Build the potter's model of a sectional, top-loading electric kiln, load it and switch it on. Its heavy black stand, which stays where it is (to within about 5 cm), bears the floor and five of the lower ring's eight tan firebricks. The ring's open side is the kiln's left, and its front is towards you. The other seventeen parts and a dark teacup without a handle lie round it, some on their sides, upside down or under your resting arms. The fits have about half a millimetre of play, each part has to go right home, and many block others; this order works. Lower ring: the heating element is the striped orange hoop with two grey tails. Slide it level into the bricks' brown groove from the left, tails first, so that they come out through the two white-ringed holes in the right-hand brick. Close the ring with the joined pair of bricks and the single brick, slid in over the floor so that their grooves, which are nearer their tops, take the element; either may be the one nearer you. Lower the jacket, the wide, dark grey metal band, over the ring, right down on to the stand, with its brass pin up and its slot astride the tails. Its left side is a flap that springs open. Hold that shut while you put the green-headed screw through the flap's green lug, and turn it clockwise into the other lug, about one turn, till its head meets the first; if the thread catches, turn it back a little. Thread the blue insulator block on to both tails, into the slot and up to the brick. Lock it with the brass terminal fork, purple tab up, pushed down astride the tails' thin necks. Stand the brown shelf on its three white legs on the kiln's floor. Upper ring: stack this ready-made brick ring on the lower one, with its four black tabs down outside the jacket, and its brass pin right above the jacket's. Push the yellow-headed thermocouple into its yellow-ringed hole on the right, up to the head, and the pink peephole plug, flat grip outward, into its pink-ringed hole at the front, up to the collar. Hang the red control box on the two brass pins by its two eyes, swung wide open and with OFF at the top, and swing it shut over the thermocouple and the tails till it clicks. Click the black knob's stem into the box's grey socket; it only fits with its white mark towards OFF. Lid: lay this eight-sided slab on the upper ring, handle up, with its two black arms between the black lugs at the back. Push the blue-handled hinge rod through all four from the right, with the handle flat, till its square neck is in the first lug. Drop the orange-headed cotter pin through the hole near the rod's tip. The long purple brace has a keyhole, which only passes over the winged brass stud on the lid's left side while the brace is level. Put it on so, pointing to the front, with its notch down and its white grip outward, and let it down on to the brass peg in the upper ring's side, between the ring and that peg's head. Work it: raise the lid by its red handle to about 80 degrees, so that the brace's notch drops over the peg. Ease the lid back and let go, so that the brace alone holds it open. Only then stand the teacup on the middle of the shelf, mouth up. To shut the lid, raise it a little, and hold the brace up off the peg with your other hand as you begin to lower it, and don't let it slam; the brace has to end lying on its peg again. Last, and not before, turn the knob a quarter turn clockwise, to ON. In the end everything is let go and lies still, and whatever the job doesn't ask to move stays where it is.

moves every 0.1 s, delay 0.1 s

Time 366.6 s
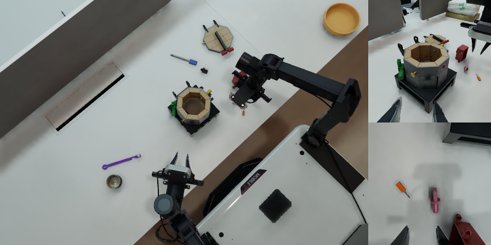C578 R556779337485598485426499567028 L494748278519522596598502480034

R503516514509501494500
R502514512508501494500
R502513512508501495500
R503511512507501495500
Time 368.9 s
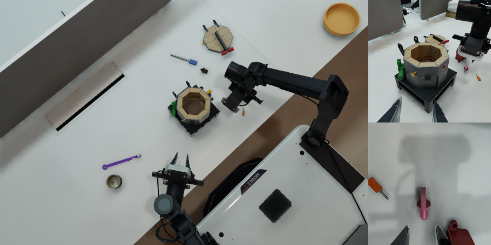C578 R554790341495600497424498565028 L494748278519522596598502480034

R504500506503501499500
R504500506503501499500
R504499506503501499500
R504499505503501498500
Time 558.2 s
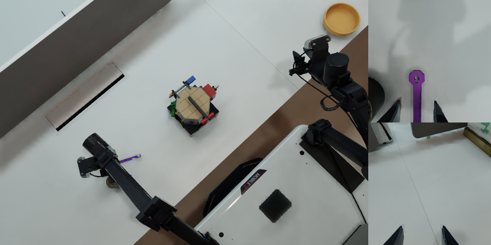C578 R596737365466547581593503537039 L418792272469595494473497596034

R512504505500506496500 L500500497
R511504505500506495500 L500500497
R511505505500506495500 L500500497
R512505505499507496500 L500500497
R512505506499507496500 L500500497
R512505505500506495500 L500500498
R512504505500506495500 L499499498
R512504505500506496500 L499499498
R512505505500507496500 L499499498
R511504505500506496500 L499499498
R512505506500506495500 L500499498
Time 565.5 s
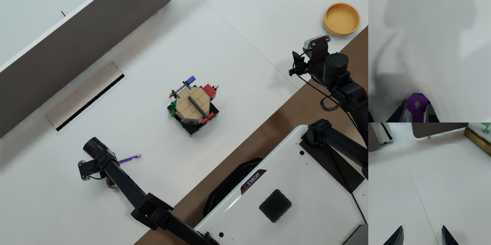C578 R596737365466547581593503537039 L415803269469595492471499596021

R512505506499506495500
R512505506499506495500
R512504505500506496500
R512504504500506496500
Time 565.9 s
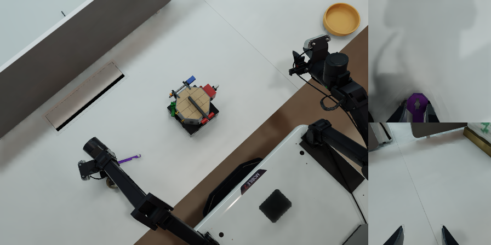C578 R596737365466547582593503537039 L415803269469595492471499596021

R512504505500506496500
R511505505499506495500
R511505505499506495500
R512505505500506496500
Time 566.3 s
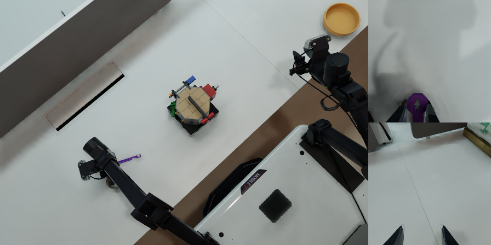C578 R596737365466547582593503536039 L415803269469595492471499596021

R512505505500506496500
R511505505500506496500
R511505505500506496500
R511505505499506495500
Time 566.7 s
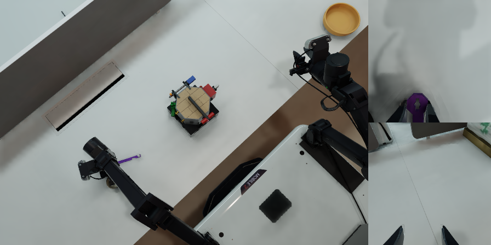C578 R596737365466547582593503536039 L415803269469595492471499596021

R511505505499506495500
R511505505500506496500
R511504505500506496500
R511504505500506496500
R511505505500506495500
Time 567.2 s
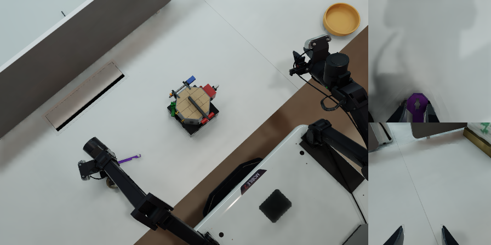C578 R596737365466547582593503537039 L415803269469595492471499596021

R511505505500506495500
R512504506500506496500
R513505506500507496500
R512505505500506496500
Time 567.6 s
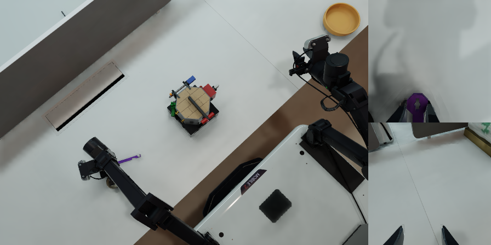C578 R596737365466547581593503537039 L415803269469595492471499596021

R511504505500506495500
R511504505499506495500 L501486500
R512505506499507496500 L502471501
R512505505500507496500 L511466513507504498490
R512505505500506495500 L520467524513508497490
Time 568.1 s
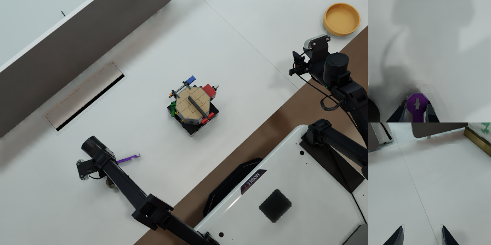C578 R596737365466547581593503537039 L415797270470595492471498596021

R512504505500506495500 L524472531518511495490
R512505506500506495500 L525477532519511495490
R512505505500506496500 L517486523513508496490
R512505505500506496500 L515485521514508497490
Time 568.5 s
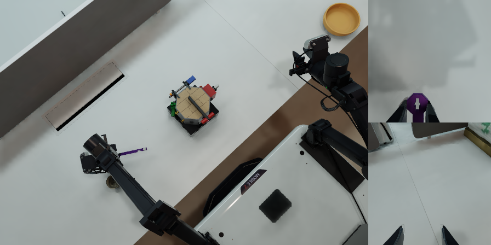C578 R596737365466547581593503537039 L424788279476596513481482597021

R512505506500507496500 L520484524517510496490
R511505506499507496500 L523481528520511496490
R511505506499506495500 L523481528521512496490
R512504505500506495500 L523484526521512496490
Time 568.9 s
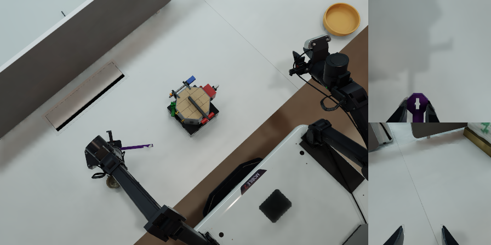C578 R596737365466547581593503537039 L431784287484593533490465593021

R512503505500506496500 L524485525521512496490
R512504505500506496500 L523485524521512496490
R511504505500506496500 L524485523522513496490
R511504505500506496500 L525485521522513496490
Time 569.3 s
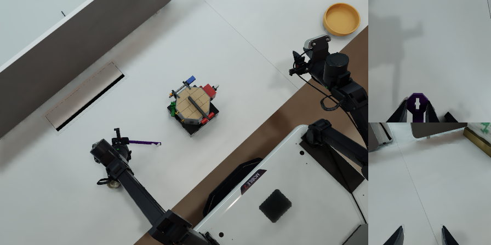C578 R596737365466547582593503537039 L440781294496584555498445584021

R511504505500506495500 L525485520522513496490
R512504505500506495500 L525485519522513496490
R512504505500506496500 L526485517522513496490
R512505505499506496500 L527484516522513496490
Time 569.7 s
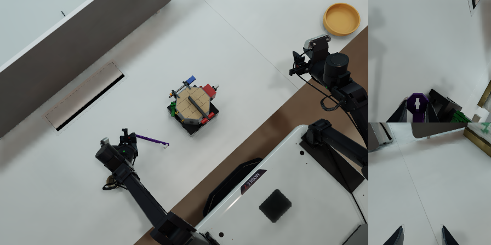C578 R596737365466547582593503537039 L450779300511568572504427568021

R511505505499506496500 L528482516523513496490
R511505505500506495500 L531481516523513495490
R512504505500506495500 L532481515523513495490
R512504505500506496500 L533479514523513496490
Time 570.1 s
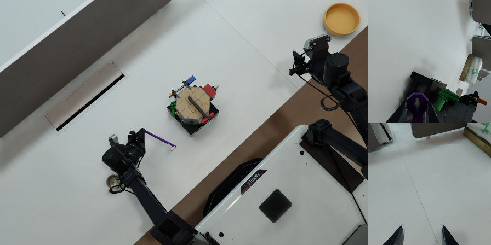C578 R596737365466547582593504537039 L460777304525548584506413548021

R511505505500506496500 L535478513523513496490
R511505505500506495500 L536476512523513496490
R512505505499507495500 L537475511522513496490
R512505505499507496500 L524481507515509497490
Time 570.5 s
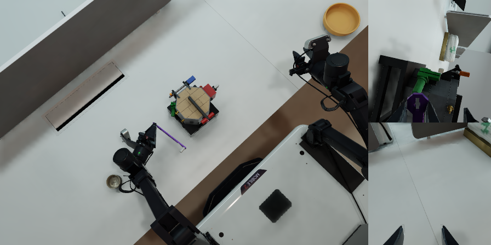C578 R596737365466547582593504537039 L472772309539524589505403524021

R512505505500507496500 L521484505512508497490
R512504505500506495500 L521486504512508498490
R513504506500507495500 L523487504512508498490
R513505506500507495500 L521487503510507498490
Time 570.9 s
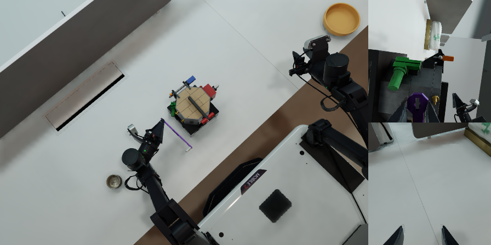C578 R596737365466547581593503537039 L480768311546510588502401510021

R512504506500507496500 L516489503507505499490
R512504506500506496500 L512492503505504500490
R513504506500506495500 L511495503503503500490
R512504505500506495500 L510496502503503500490
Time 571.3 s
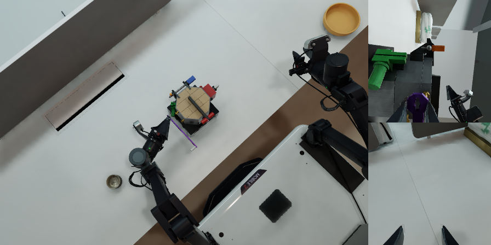C578 R596737365466547582593503537039 L485765313550503586500400503021

R511504505500506496500 L509496502503502500490
R511504505500506496500 L509496503503502500490
R511504505500506496500 L508496502503502501490
R512504505500506496500 L505496501503502501490
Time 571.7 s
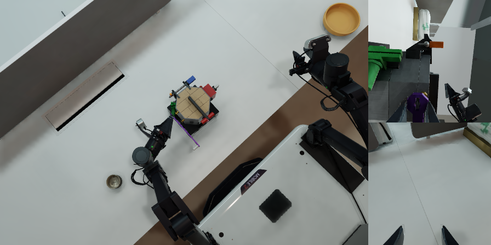C578 R596737365466547582593503537039 L488765314552501585500400501021

R512505505500506496500 L503496500
R511505505499506495500 L502497499
R511505506499506495500 L502497499
R511505505500506496500 L502497499
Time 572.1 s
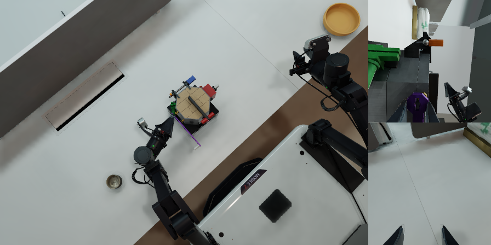C578 R596737365466547582593503537039 L489764315553500585500400501021

R511504505500506496500 L502497499
R512504505500506496500 L502497499
R512505505500506495500 L501498499
R511505505500506495500 L501499499
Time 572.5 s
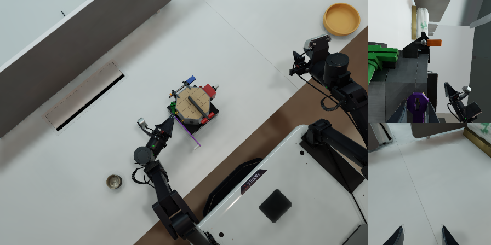C578 R596737365466547582593503537039 L489764315553500585500400499021

R511505505499506496500
R511505505499506496500
R511505505500506496500
R512504505500506495500
R512504505500506495500
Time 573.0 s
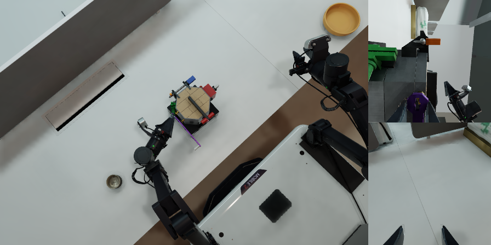C578 R596737365466547582593503537039 L489764315553499585500400499021

R511505505499506496500
R511505505499506496500
R511505505500506496500
R512504505500506495500
R512504505500506495500
R511505505499506495500
R511505505499506496500
R512504505500506496500
R512504505500506496500
R512504505500506495500
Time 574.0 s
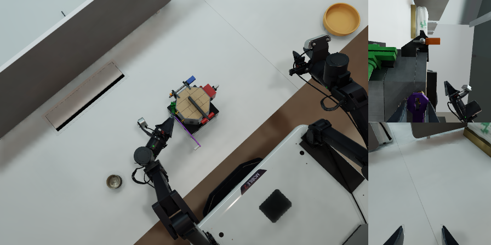C578 R596737365466547582593503537039 L489764315553499585500400499021

R511505505499506495500
R511505505499506496500
R511505505500506496500
R511504505500506496500
R512504505500506495500
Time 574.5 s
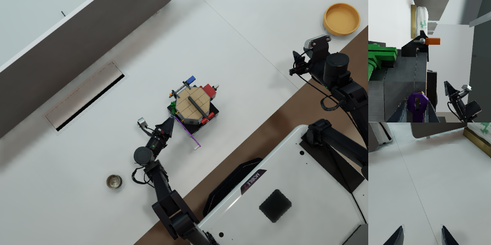C578 R596737365466547582593503537039 L489764315553499585500400499021

R512505505500506495500
R511505505500506496500
R511505505499506496500 L502499501501500501490
R511505505499506496500 L504498502502500502490
R511505505500506495500 L503499502
R512504505500506495500 L502500502
R512504505500506496500
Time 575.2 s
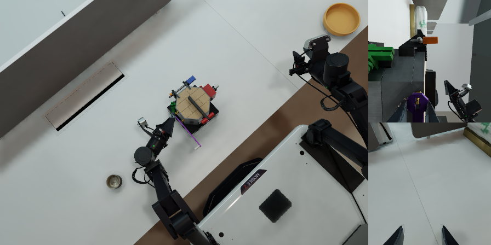C578 R596737365466547581593503537039 L489763315554499584502400497021

R512505505500506496500
R511505505500506496500
R511505506499507495500
R511505506499506495500
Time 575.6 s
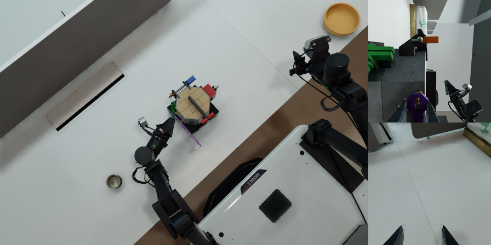C578 R596737365466547582593503537039 L490763315554499584502400497021

R512504505500506496500
R512504504500506496500
R512504505500506496500
R512505505499506495500
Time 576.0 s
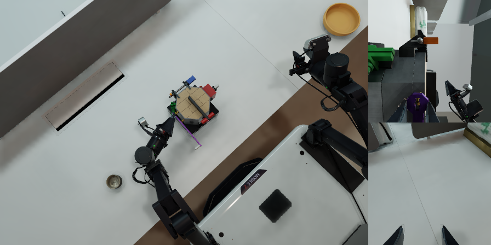C578 R596736365466547582593503537039 L490763315553499585502400497021

R512505505500506495500
R512505505500506496500
R511505505500506496500
R511505505499506495500
R511505506499507495500
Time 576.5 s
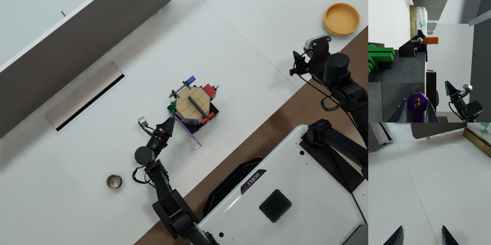C578 R596737365466547582593503537039 L490763315553499585502400497021

R511505505499506496500
R513504505500507496500
R512504505500506496500
R512505505500506495500
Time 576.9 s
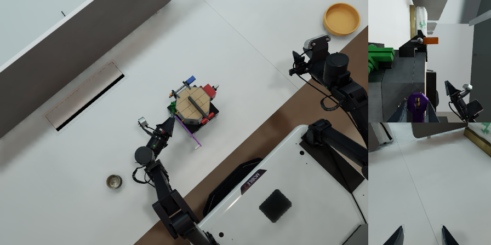C578 R596737365466547581593503537039 L490763315553499585502400497021

R511505505500506495500
R511505505500506496500
R512505505500507496500
R512505506500506495500
R512505506500506495500
R512505506499506496500
R512505505499506496500
R511505505500506496500
R511504505500506495500
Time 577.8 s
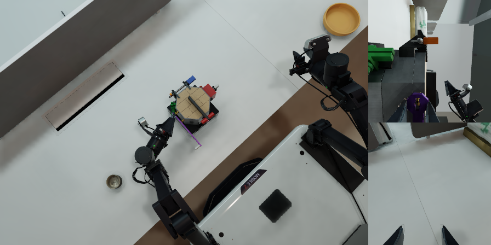C578 R596737365466547582593504537039 L490763315553499585502400497021

R511504505500507495500
R511505505500506496500 L502500502
R513504506500507496500 L505500504
R512504506500506496500 L504500503
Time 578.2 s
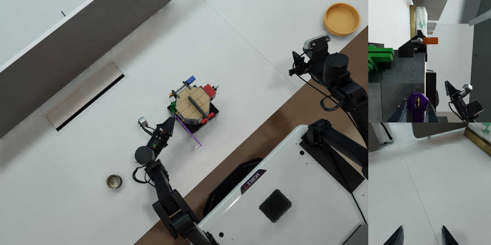C578 R596737365466547581593503537039 L490763316553499585502400497021

R512505505500506495500 L504500503
R511505505500506495500 L505500504
R511505505499506496500 L503500503
R512505506499506496500 L502500501
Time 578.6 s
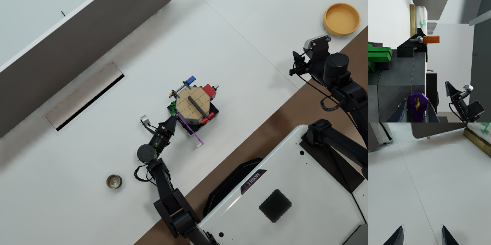C578 R596737365466547582593503537039 L492764317553499584502400497021

R512505505500506496500 L502500500
R512504505500506495500
R511504505500506495500
R511505505499506496500
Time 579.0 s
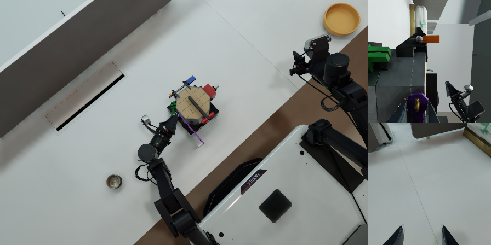C578 R596737365466547582593504537039 L492764317553499585502400497021

R511504505500506496500
R511504505500506496500
R512504505500506495500
R512504505500506495500
R511504505500506496500
R511504505499506496500
R511504505500506496500
R512505505500506495500
R512505505500507495500
R511505505499506496500
R512505506499507496500
R512505505500506495500
R512504505500506495500
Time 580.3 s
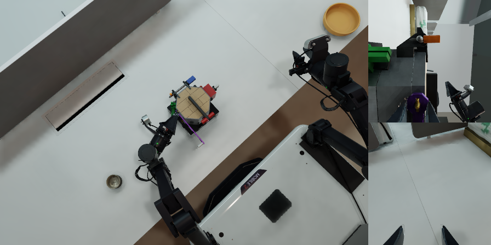C578 R596737365466547582593503537039 L492764317553499585502400497021

R512504505500506496500
R512505505499506496500
R511505505499506496500
R511505505500506495500
R512505505500506495500
R512504505500506496500
R511505505499506496500
R511505505499506496500
R512505505500506495500
R512505505500506495500
R512504505500506496500
R511505505499506496500
R511505505499506495500
R511505505500506495500
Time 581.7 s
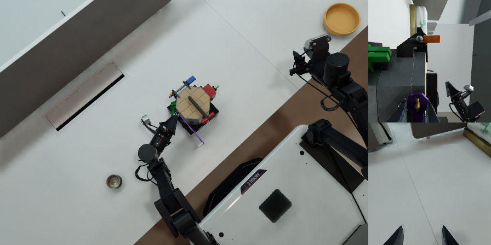C578 R596737365466547582593504537039 L492764317553499585502400497021

R512504505500506496500
R512504505500506496500
R511505505500506496500
R511505505500507495500
R511505505500506495500
R512505506499507495500
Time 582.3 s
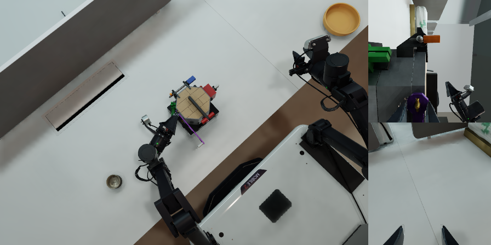C578 R596737365466547581593503537039 L492764317553499585502400497021

R512505506499507496500
R513504505500507496500
R513504505500506496500
R512504505500506496500
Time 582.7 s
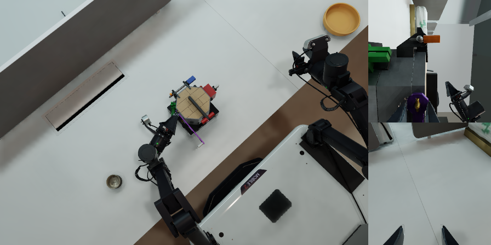C578 R596737365466547582593503537039 L492764317553499585502400497021

R511505505499506495500
R511505505499506495500
R512505505500506495500
R512505505500506496500
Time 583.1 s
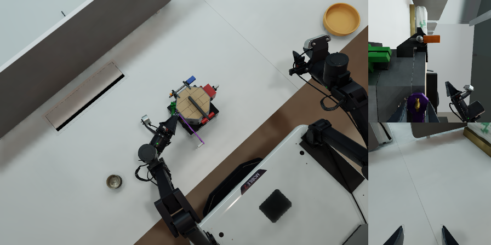C578 R596737365466547582593503537039 L492764317553499585502400497021

R512505505500506496500
R511505505499506496500
R511505505500506496500
R511504505500506496500
R511504505500506495500 L499500499503500504490
R511505506500506495500 L499500499507499508490
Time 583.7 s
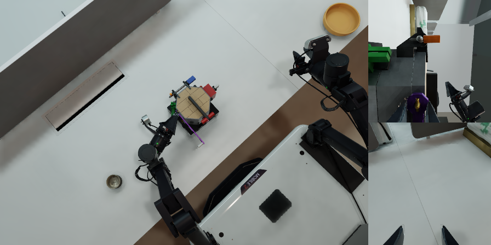C578 R596737365466547582593503537039 L492764317553499585503400497021

R512505506500506496500 L499500499510499512490
R512504505500506496500 L499500500512499513490
R511504505500506496500 L499499500512499514490
R511505505499506496500 L500499500512499514490
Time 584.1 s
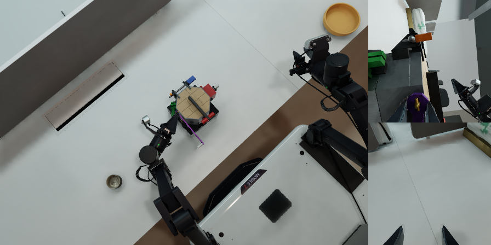C578 R596737365466547582593503536039 L492764317553496585516402486021

R511505505499506496500 L500499500513499514490
R511505505500506495500 L500499500513499514490
R512504505500506495500 L500499500509500510490
R512504505500506496500 L500499500504500505490
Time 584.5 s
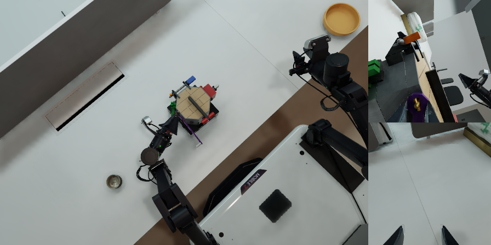C578 R596737365466547582593503537039 L492764317553493585530408473021

R511504505499506496500 L500499500502500502490
R511504505500506496500
R512505505500506495500
R512504505500506495500
R511505505499506496500
R511505505499506496500
